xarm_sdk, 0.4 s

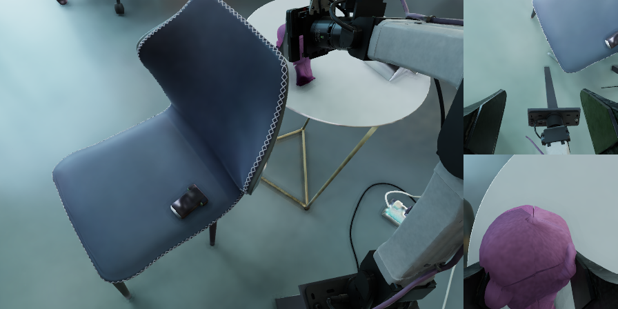R 531 -286 731, 81 25 -53, 28 -96 -1, 66. L 280 332 899, 45 -1 -89, 0 -100 1, 87. Camera 31 -6 1162, 47 -16 -87, -19 -98 8
right.set_servo_cartesian([531.5, -285.7, 731.0, -178.5, -58.0, 15.3])
right.set_gripper_position(644)
left.set_servo_cartesian([280.4, 332.3, 898.8, 179.6, -26.9, 0.1])
left.set_gripper_position(850)

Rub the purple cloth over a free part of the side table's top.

right.set_servo_cartesian([554.1, -279.9, 707.3, -178.4, -58.4, 14.4])
right.set_gripper_position(595)
left.set_servo_cartesian([280.4, 332.2, 898.8, 179.5, -26.9, 0.0])
